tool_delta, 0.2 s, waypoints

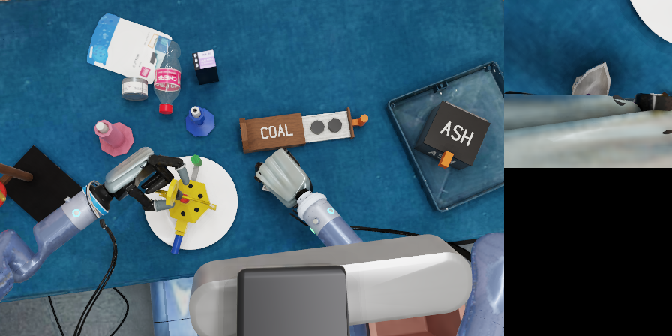R 61 1068 151, 0 100 0, -81 0 59, 35, tips -34 81 131, -32 138 132, -28 83 92, -42 84 79, -72 97 92. L -143 911 103, 86 15 -49, 51 -15 85, 36, tips 17 79 125, 15 137 127, 15 85 84, 29 85 71, 58 99 87. Camera 1121, 0 99 16, 100 0 0

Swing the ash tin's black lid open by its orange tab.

R500499489500500500507t500501500i500500500 L501499489500500500507t500500500i500500500
